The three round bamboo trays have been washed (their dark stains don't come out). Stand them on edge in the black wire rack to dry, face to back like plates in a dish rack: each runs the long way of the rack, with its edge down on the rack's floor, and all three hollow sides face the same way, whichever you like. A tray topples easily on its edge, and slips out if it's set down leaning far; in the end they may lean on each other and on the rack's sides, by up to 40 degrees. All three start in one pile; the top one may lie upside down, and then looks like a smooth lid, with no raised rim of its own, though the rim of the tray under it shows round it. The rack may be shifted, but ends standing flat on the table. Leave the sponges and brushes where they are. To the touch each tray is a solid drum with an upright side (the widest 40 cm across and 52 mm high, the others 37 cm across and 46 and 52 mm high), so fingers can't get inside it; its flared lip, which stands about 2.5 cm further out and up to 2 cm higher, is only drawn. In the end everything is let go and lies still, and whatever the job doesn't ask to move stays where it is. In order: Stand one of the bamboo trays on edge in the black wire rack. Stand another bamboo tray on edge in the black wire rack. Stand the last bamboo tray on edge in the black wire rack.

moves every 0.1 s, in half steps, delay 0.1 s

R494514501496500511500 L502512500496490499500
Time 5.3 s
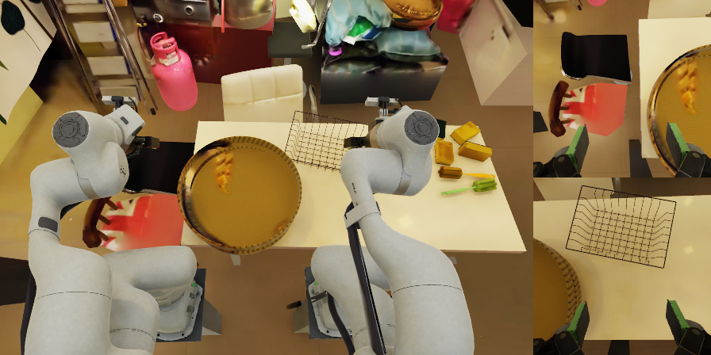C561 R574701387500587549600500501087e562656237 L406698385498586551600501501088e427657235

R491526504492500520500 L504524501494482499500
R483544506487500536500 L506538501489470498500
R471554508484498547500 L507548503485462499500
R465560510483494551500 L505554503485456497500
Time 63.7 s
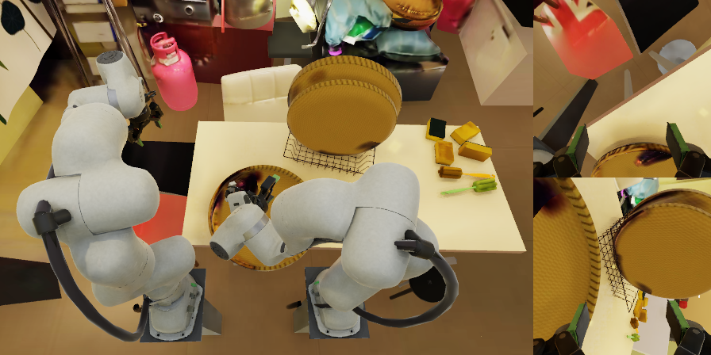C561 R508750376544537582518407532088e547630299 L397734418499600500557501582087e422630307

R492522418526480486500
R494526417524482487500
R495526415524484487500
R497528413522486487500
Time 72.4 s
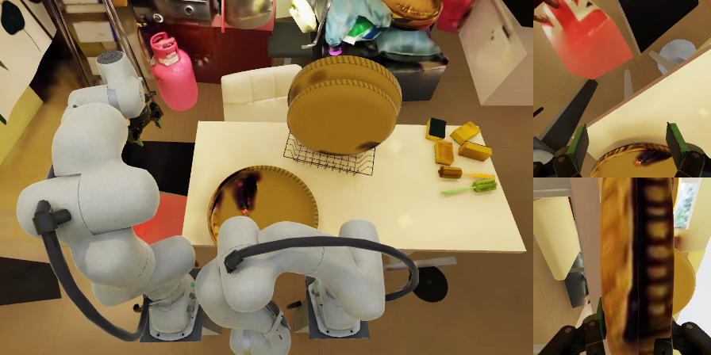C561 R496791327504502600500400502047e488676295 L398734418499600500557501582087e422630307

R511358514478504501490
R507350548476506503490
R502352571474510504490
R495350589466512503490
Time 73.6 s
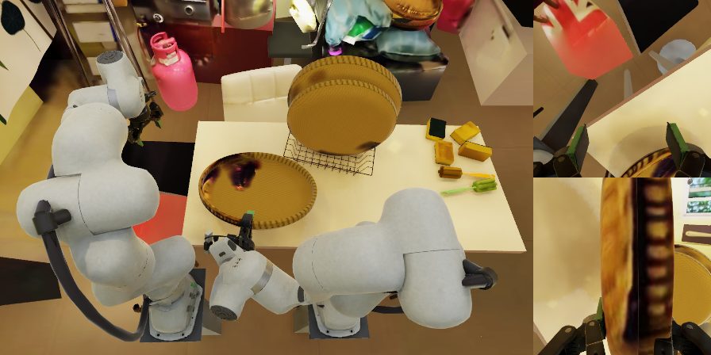C561 R488742349514551585506414551047e568631284 L397734418499600500557501582087e422630307

R488370601452506513490e610526467
R487360607450504515490
R487356609452504517490
R492362610452502517490
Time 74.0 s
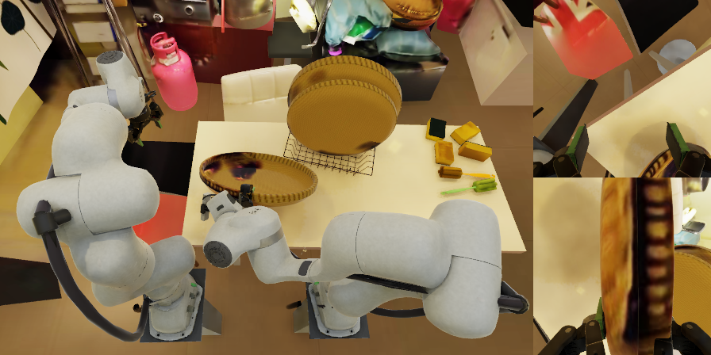C561 R488728361515570570511428569047e581633282 L397734418499600500557501582087e422630307

R496368612454502516490
R506378609458502513490
R516384607461504511490
R520398600465504508490
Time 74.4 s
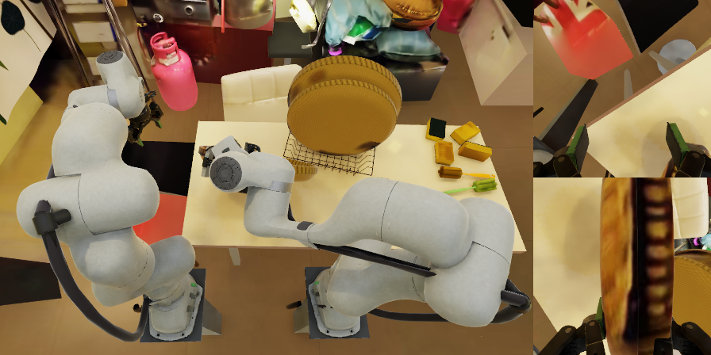C561 R490711376510585551516448584047e585633285 L397734418499600500557501582087e422630307

R521410596469504507490
R520424592471502507490
R524430589474502504490
R530436588476502503490
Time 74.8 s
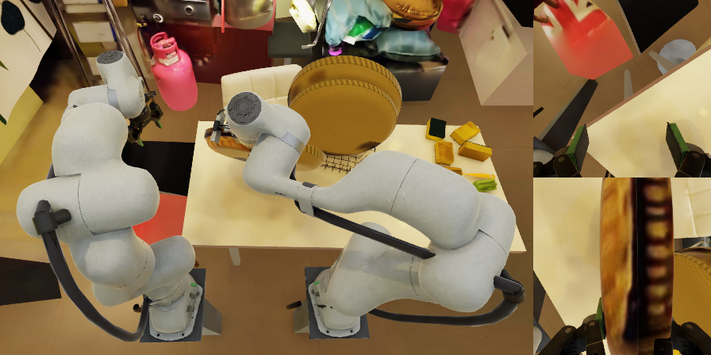C561 R496699389507594534519465592047e584633290 L397734418499600500557501582087e422630307

R536438586479504505490
R543440585479504505490
R551442581480504504490
R556444578480504504490
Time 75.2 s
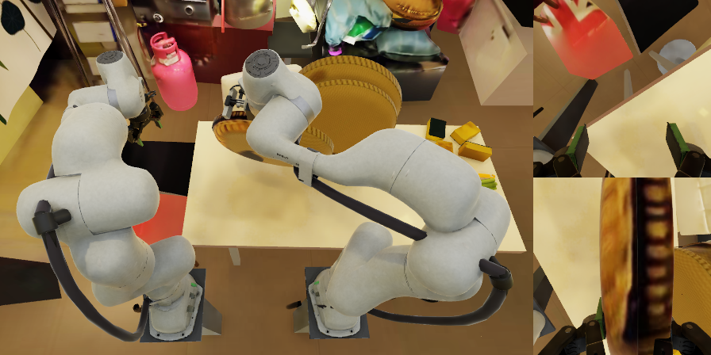C561 R503694397506597525520475595047e582632294 L397734418499600500557501582087e422630307

R560448575482502504490
R565452572485502505490
R569456571487502505490
R574462565489504505490e462492523
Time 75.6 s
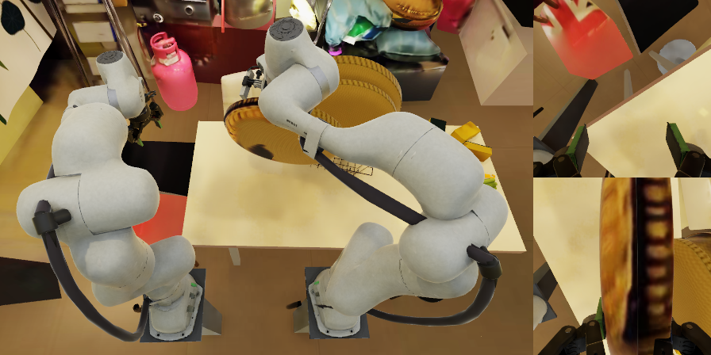C561 R514689405504599516521484596047e580631297 L397734418499600500557501582087e422630307

R577464563489504505490e462492521
R579468558490504502490
R581472558492502502490
R582476556492502502490
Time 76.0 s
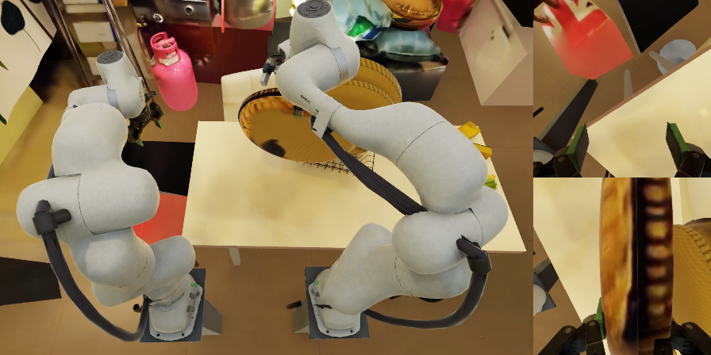C561 R527687411503599510522490597047e579631298 L397734418499600500557501582087e422630307

R584478553493502504490
R587482548495504503490
R589482548497504503490
R588486546
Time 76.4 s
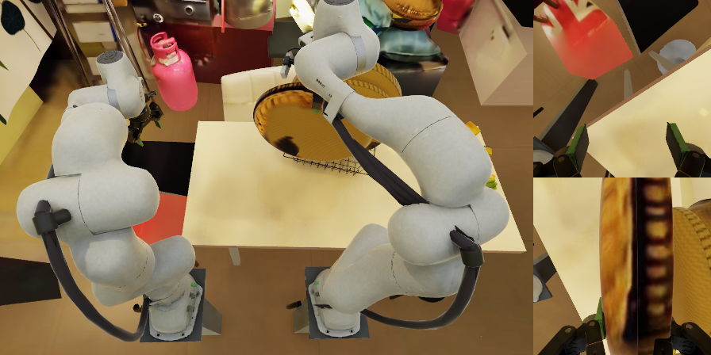C561 R540687416502600506523494597047e578631299 L397734418499600500557501582087e422630307

R590488544497502503490
R585490542
R577490540
R564488537
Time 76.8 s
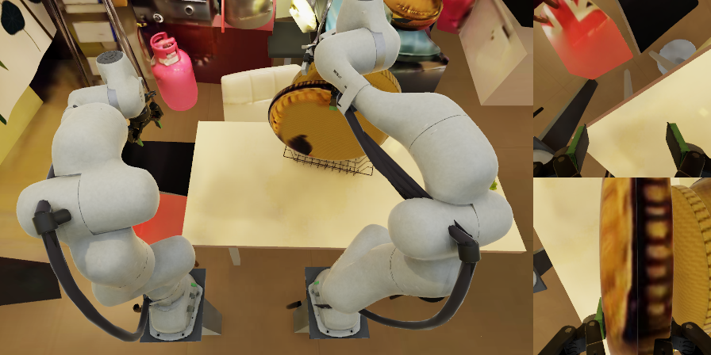C561 R553688419501600504523496597047e579631300 L397734418499600500557501582087e422630307

R540486532
R532486532
R528486533
R530486532
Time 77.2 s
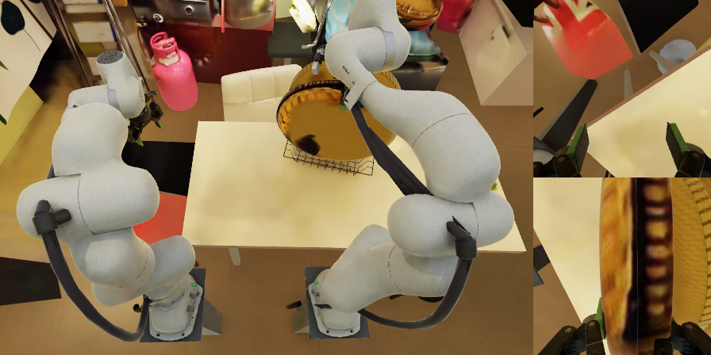C561 R560689420501600503523497597047e579631301 L397734418499600500557501582087e422630307

R530486532
R528484533
R526484533
R526484535
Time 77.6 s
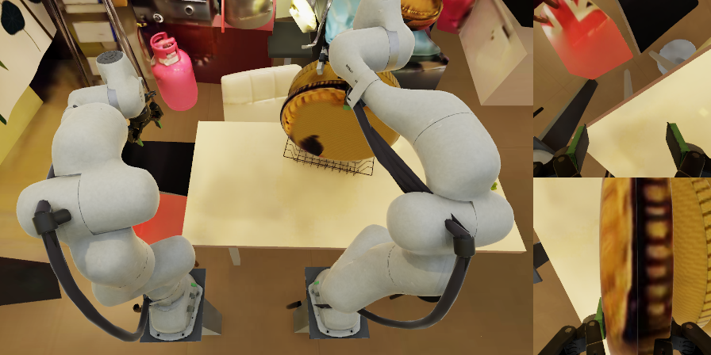C561 R563690421501600502523498597047e579631301 L397734418499600500557501582087e422630307

R524484536
R520484534504504501490
R513482532504504501490
R509482531506502501490
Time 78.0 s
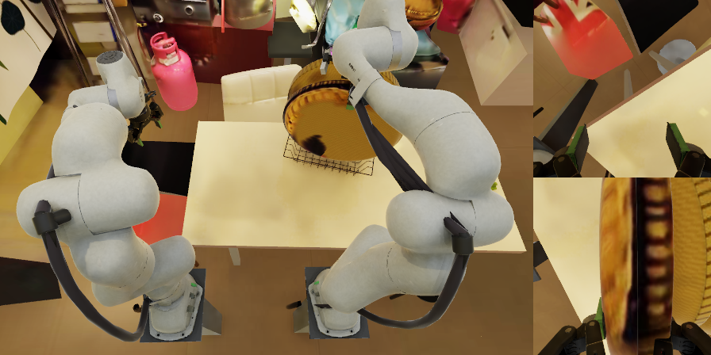C561 R565690422501600502523498597047e579631302 L397734418499600500557501582087e422630307

R508480529506502501490
R508480529
R508480529
R508484525
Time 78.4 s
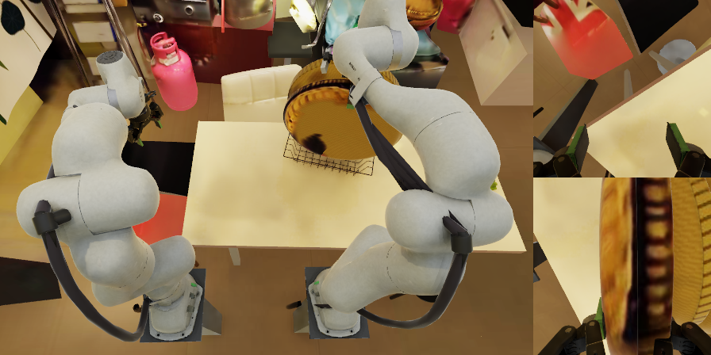C561 R566690423501600503524497597047e579631302 L397734418499600500557501582087e422630307

R504488518
R502496510
hold
hold
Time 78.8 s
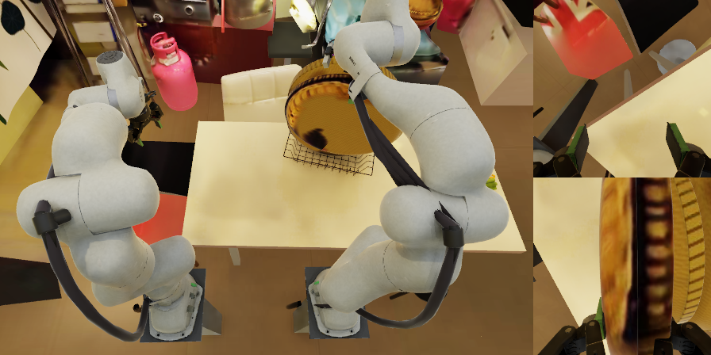C561 R567688426501600505524495597047e577630304 L397734418499600500557501582087e422630307

R497500497
R499498494
R499498496
R499498496
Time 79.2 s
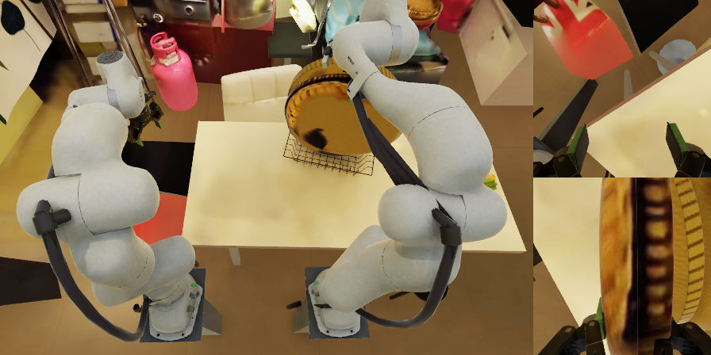C561 R567688426502600504524495597047e576630304 L397734418499600500557501582087e422630307

R499498496
R499498496
R499498496
R499498496
R499498496
R499498496
R499498496
R499498496
R499500496
R499500496
R499500496
R497502497
R497502497
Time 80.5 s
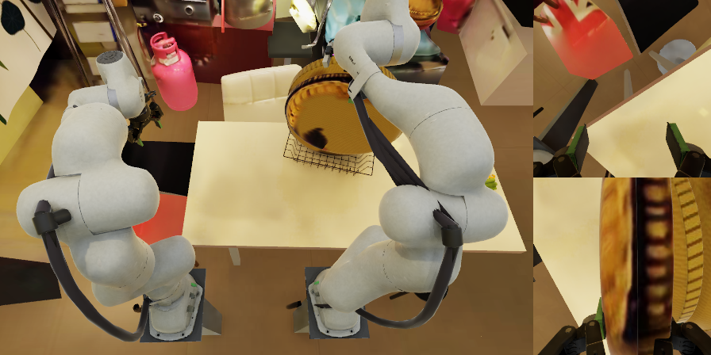C561 R567687426501600505524495597047e576630304 L397734418500600500557501582087e422630307

R497504497
R499504496
R499504496
R499504496
R500504498
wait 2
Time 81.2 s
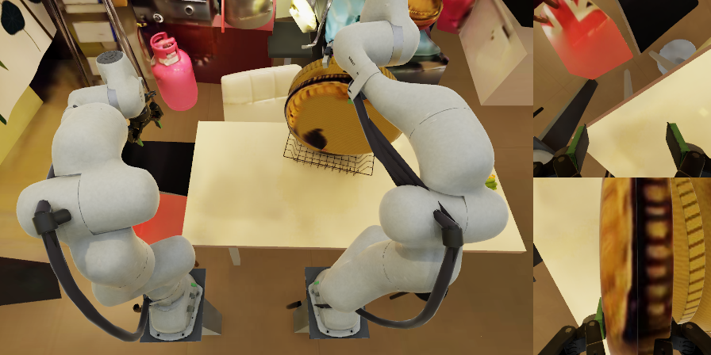C561 R567688426501600504524495597047e576630303 L397734418500600500557501582087e422630307

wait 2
R505516511
R507536523
R508558525
R508576527
R508586525
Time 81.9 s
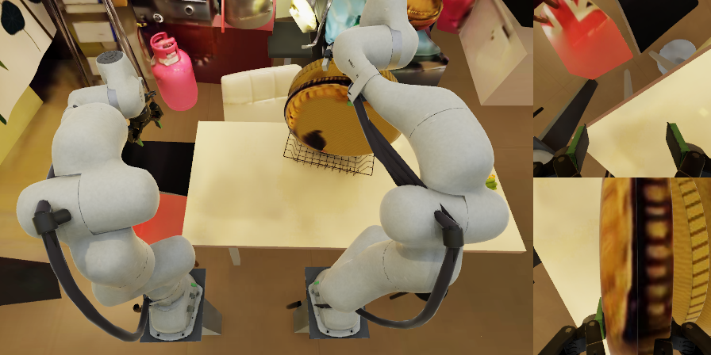C561 R567693426500600505524495597047e577630303 L397734418500600500557501582087e422630307

R507584523498500498490
R507564521
R507554523
R508546525
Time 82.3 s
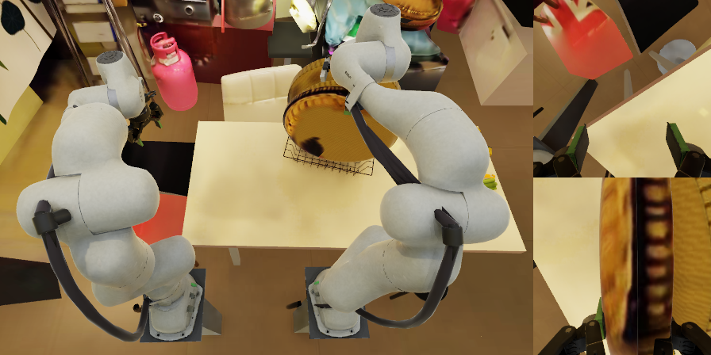C561 R567703426500600504524496597047e577631304 L397734418500600500557501582087e422630307

R508544525
R509536523
R509532523
R511530520
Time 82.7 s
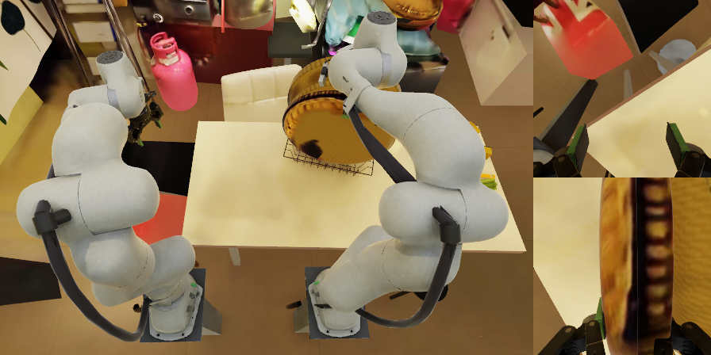C561 R567707427499600504524496597047e576630304 L397734418500600500557501582087e422630307

R511530520
R511530520
R511532520
R511532520
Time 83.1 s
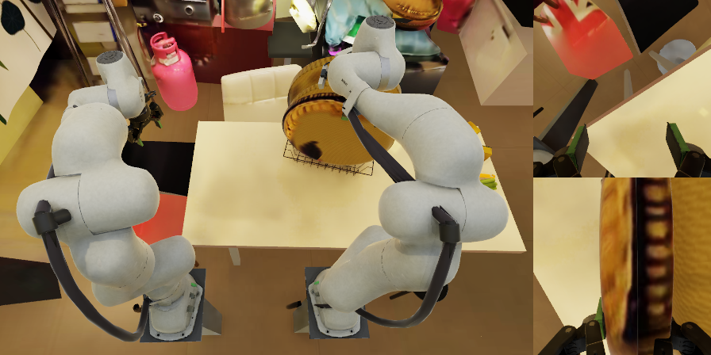C561 R567710427499600504524496597047e576630305 L397734418500600500557501582087e422630307

R510528518
R510522518
R510516518
R510514518
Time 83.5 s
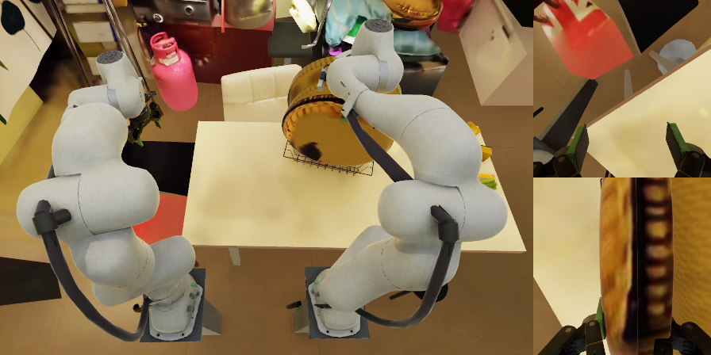C561 R566712427499600505524496597047e576630305 L397734418500600500557501582087e422630307

R510512518
R510510518
R507506515
R505500513
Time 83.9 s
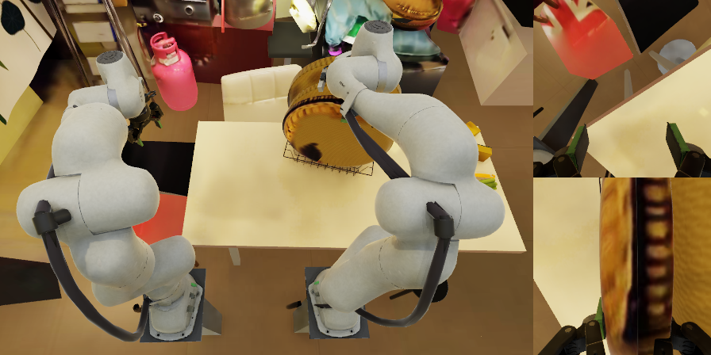C561 R567713428500600504524496597047e575630306 L397734418500600500557501582087e422630307

R506500507
R505500505
R504500501
hold
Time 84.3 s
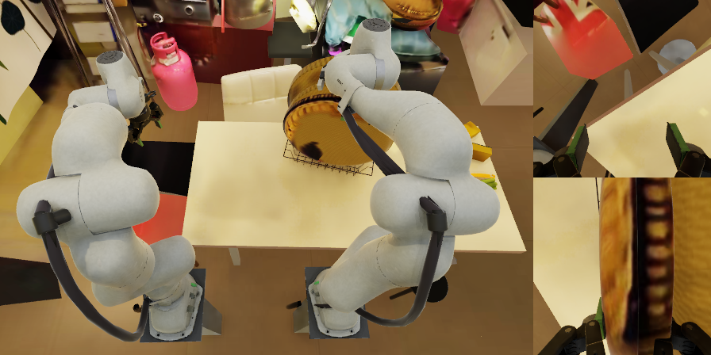C561 R568714430501600504524496597047e573630308 L397734418500600500557501582087e422630307

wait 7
R499498496
hold
hold
hold
hold
hold
hold
R499498496500500500514
R499500496500500500511
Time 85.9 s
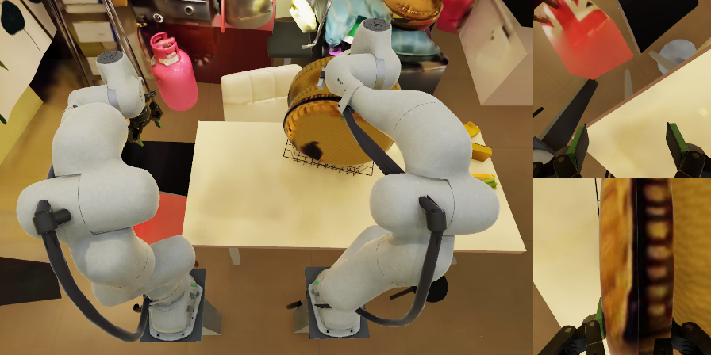C561 R568714430501600504524496597047e573630308 L397734418500600500557501582087e422630307

R499500496500500500511
R499498496500500500507
hold
hold
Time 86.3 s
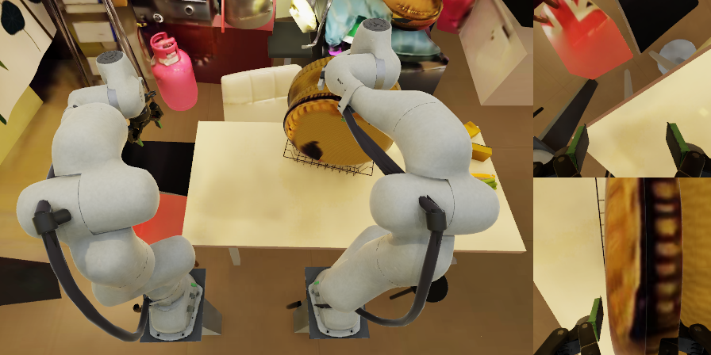C561 R568713429501600504524496597058e573630308 L397734418500600500557501582087e422630307

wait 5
R500478498
R500458498
R500440498
R502428500
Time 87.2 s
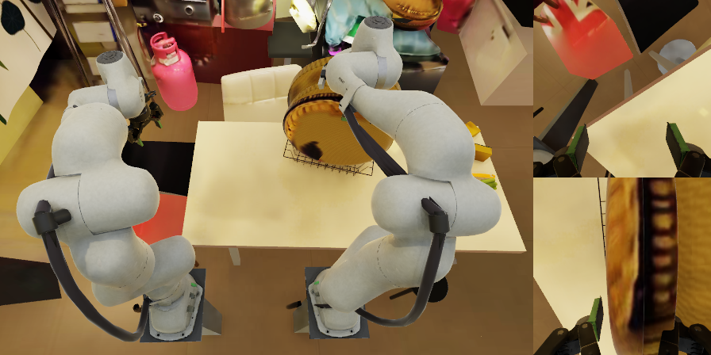C561 R567711429500600503524497597058e574630307 L397734418500600500557501582087e422630307

R502416502
R503408503
R508396488500502498513
R510388473499502496513
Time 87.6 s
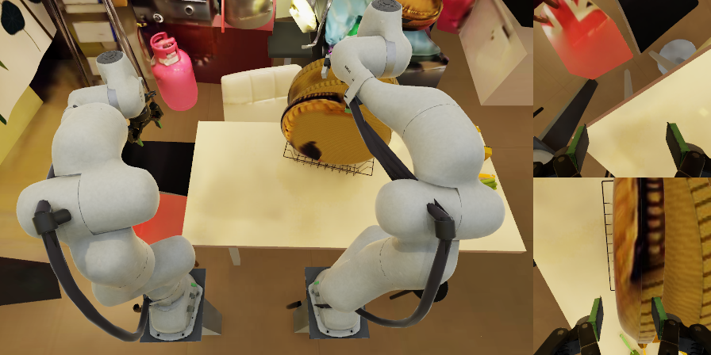C561 R568696427499600503524497597058e576630305 L397734418500600500557501582087e422630307

R514388452501502496529
R517390437502502498517
R511426450502502500516
R508460472
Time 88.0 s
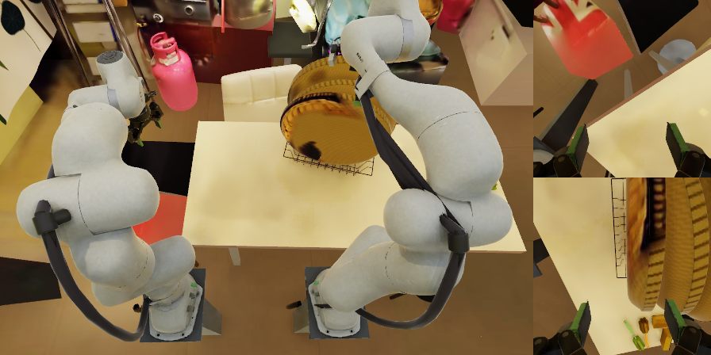C561 R570682421500600502523497597086e579631301 L397734418500600500557501582087e422630307

R505490493
R501506506
R498512509501502494500
R498512509499502494500
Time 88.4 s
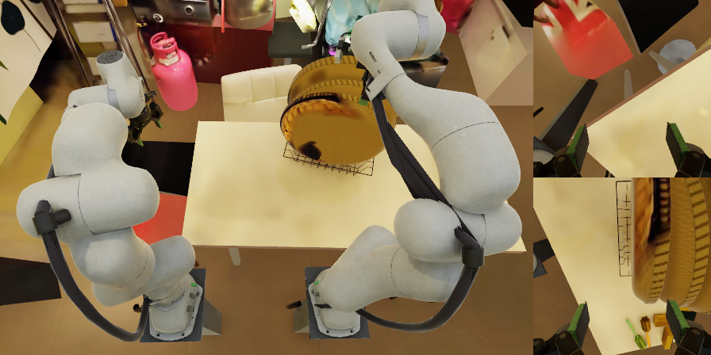C561 R571677417498600504523497597087e582631298 L397734418500600500557501582087e422630307

R498512509
R498510511
R503508512
R503504512
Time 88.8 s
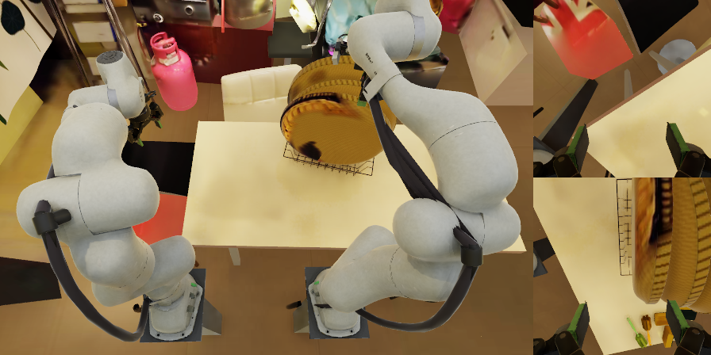C561 R570678417500600503524497597087e581631298 L397734418500600500557501582087e422630307

R504502509
R503498505
R501496504
R500494500
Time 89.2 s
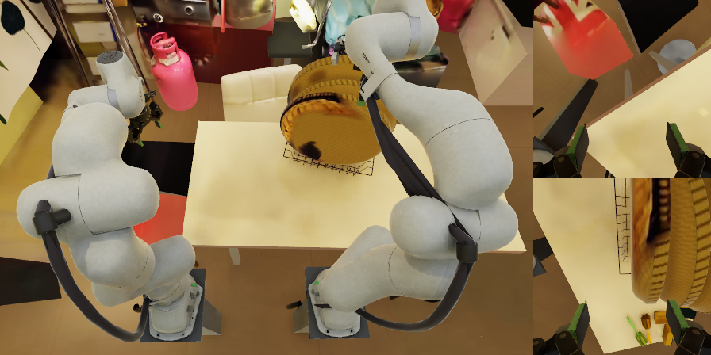C561 R570679418501600503524497597087e580631299 L397734418500600500557501582087e422630307

R498494500
R498496500
R498496500
hold
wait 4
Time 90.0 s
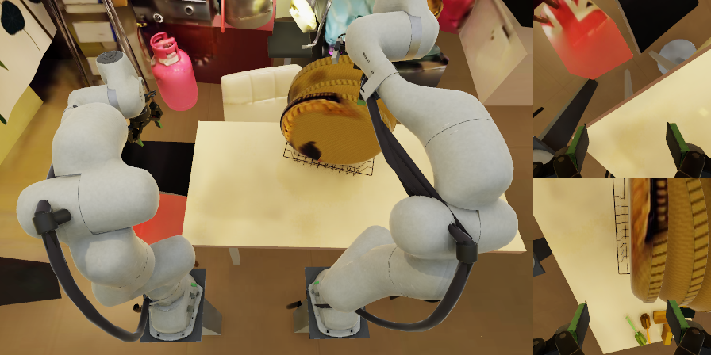C561 R570678419501600503524496597087e580631299 L397734418500600500557501582087e422630307

hold
hold
hold
hold
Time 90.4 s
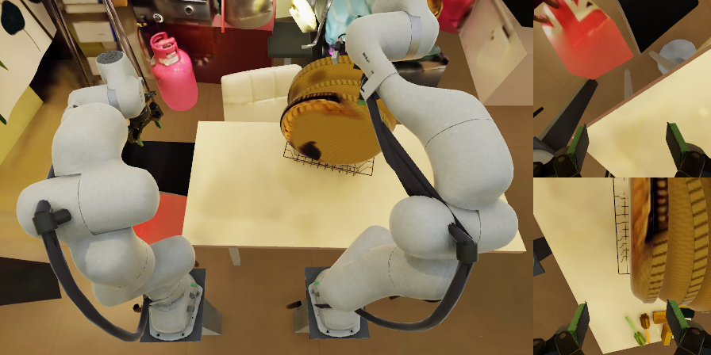C561 R570678419501600503524496597087e580631299 L397734418500600500557501582087e422630307

hold
hold
hold
hold
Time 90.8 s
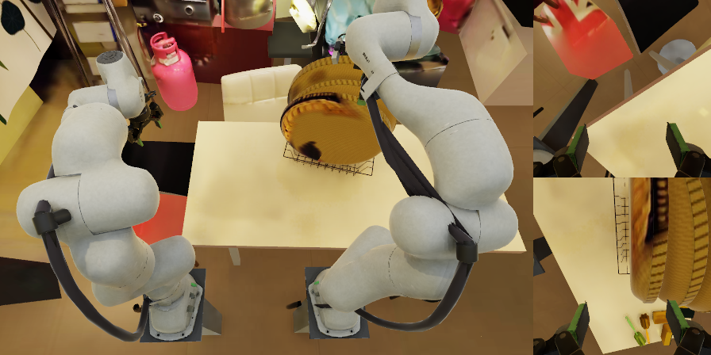C561 R570678419501600503524496597087e580631299 L397734418500600500557501582087e422630307

hold
hold
hold
hold
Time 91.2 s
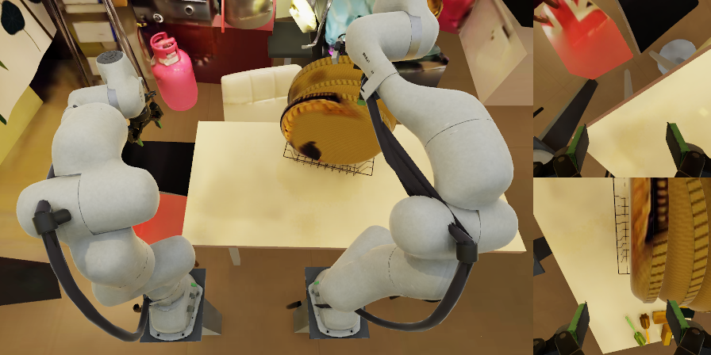C561 R570678419501600503524496597087e580631299 L397734418500600500557501582087e422630307

done
